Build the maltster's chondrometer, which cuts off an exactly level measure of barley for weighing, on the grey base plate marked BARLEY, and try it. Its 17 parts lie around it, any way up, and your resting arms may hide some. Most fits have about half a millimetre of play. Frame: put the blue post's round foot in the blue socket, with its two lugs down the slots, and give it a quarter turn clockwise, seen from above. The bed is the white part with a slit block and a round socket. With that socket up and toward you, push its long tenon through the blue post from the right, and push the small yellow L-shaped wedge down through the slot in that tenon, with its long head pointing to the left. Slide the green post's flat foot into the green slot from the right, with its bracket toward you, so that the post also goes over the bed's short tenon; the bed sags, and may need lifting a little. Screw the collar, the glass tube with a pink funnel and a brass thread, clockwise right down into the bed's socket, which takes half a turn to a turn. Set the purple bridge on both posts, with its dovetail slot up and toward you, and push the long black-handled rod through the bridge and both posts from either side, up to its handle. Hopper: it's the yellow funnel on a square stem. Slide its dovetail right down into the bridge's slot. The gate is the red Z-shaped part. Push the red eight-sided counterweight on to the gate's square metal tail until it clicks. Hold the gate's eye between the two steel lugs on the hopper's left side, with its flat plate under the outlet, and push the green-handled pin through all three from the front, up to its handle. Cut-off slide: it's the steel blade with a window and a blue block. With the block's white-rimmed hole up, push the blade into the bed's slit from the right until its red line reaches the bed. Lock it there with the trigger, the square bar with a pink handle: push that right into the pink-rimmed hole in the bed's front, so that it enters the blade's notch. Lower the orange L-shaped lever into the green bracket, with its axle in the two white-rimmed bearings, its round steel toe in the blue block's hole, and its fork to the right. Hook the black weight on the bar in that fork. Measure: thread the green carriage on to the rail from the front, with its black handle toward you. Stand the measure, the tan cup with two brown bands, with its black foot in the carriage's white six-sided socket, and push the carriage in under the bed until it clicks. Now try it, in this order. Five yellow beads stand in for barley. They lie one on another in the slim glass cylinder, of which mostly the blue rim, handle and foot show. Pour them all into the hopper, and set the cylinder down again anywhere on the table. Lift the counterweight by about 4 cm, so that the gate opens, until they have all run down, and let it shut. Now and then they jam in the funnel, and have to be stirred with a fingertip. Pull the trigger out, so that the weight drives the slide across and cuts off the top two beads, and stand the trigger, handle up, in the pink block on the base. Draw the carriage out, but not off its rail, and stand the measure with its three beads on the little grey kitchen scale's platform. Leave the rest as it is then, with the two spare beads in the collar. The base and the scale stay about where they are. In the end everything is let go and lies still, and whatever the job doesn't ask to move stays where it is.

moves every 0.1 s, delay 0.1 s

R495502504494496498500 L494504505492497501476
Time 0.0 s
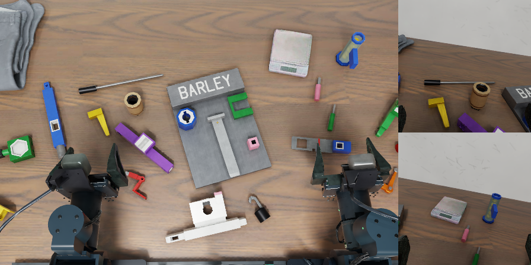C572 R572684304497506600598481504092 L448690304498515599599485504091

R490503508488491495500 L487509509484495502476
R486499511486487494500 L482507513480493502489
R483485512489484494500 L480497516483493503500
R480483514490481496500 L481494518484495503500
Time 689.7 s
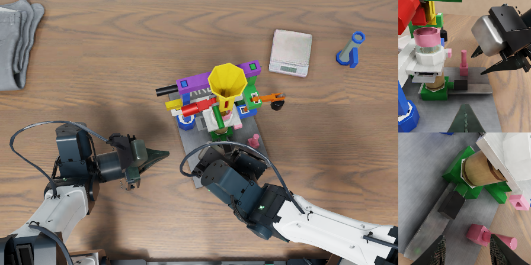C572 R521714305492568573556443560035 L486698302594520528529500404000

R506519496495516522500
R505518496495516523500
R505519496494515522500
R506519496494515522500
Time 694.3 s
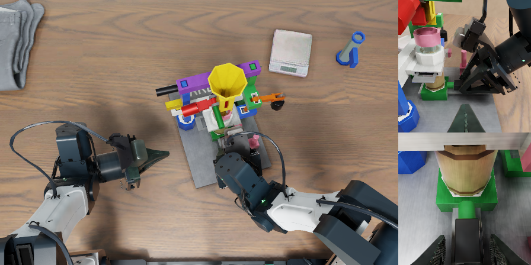C572 R518726313479564574596500527035 L486698302594520528529500404000

hold
hold
R500499500500500500495
R500500500500500500495
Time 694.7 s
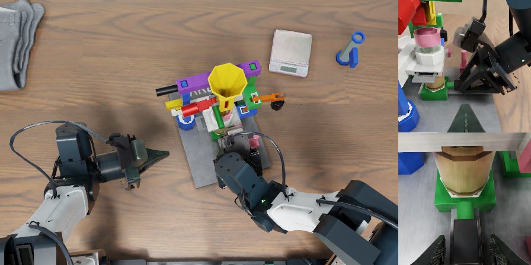C572 R518726313479564574596500527034 L486698302594520528529500404000

R500500500500500500494
R500500500500500500494
R500500500500500500494
R500500500500500500494
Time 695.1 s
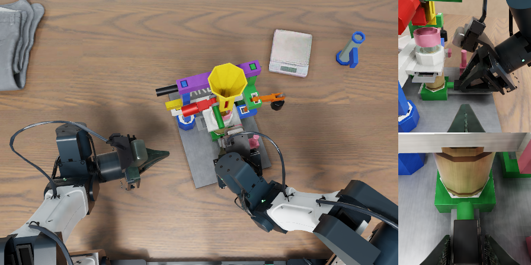C572 R518726313479564574596500527025 L486698302594520528529500404000

R500500500500500500494
R500500500500500500494
R500500500500500500494
R501500500500500500494
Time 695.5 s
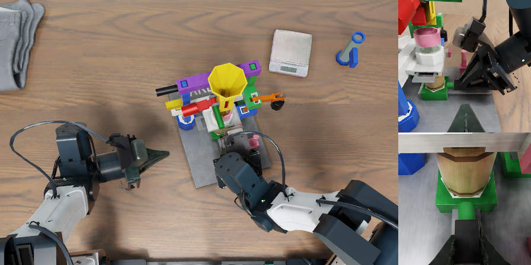C572 R518726313479564574596501527018 L486698302594520528529500404000

R501500500500500500494
R500500500500500500495
R500500500500500500507
hold
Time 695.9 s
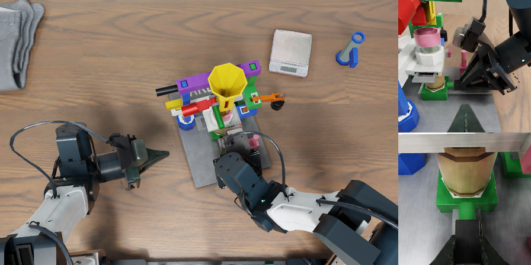C572 R518726313479564574596501527018 L486698302594520528529500404000

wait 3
R501503495499499499500
R502506491497498498500
R504506486497499498500
R506506482497499499500
R507506477
R509507474497499499500
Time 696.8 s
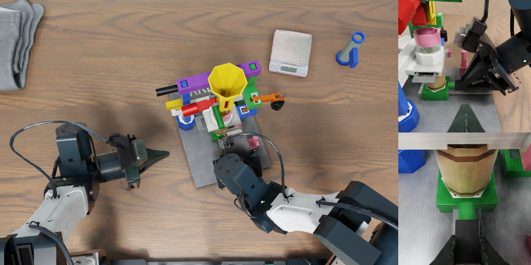C572 R518726311479564574596499528018 L486698302594520528529500404000

R510507473497499499500
R510507473497499500500
R510507473497499500500
R510507473497499500500
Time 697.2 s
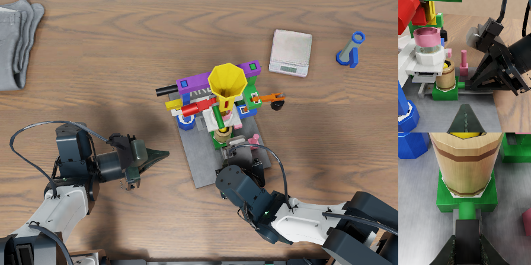C572 R520726305479564574596499528018 L486698302594520528529500404000

R510507474497499500500
R510507474497499500500
R510507475496499500500
R509507476496499500500
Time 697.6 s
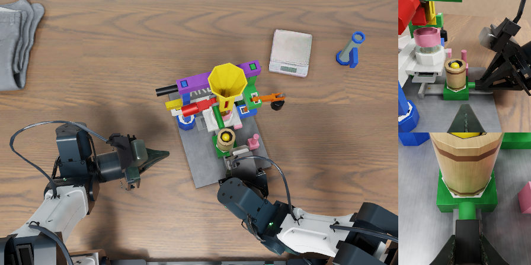C572 R521726300480564574596499528018 L486698302594520528529500404000

R508507479497499500500
R508507481497499500500
R508507482497498500500
R508507482497498500500
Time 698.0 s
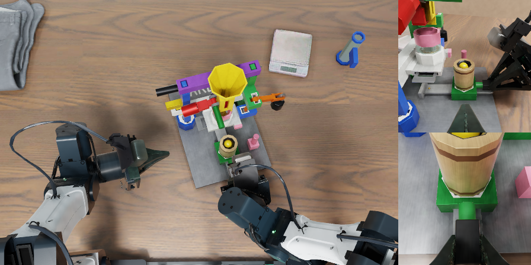C572 R522726297480564574596499527018 L486698302594520528529500404000

R507507483497498500500
R506505485498499500500
R505502488498500501500
R505502490
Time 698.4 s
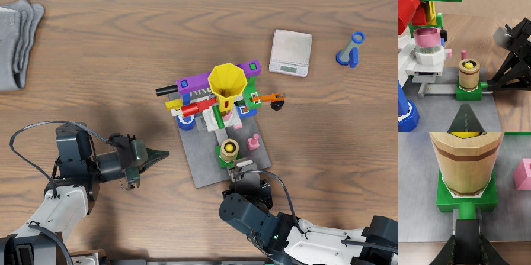C572 R523726295480564574596499527018 L486698302594520528529500404000

R504503491
R504503492
R504503492
R504503493
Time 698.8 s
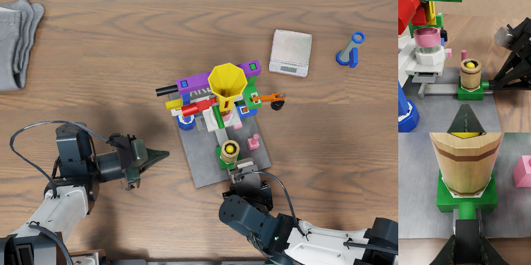C572 R523726295480564574596499527018 L486698302594520528529500404000

R504503493
R503503494
R502503496
R502502497
